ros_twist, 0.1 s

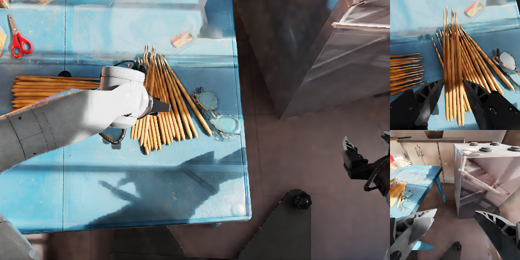R 356 -303 158, 78 22 -59, 25 -97 -3, 79. L 425 181 51, 25 -3 -97, -8 -100 1, 38. Camera 97 30 1099, 26 2 -97, 8 -100 0

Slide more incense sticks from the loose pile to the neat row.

right_twist: {linear: {x: 0.000, y: 0.000, z: 0.000}, angular: {x: 0.00, y: 0.00, z: 0.00}}
right_gripper: {position: 0.079}
left_twist: {linear: {x: 0.016, y: 0.122, z: 0.011}, angular: {x: -0.04, y: -0.13, z: -0.81}}
left_gripper: {position: 0.033}
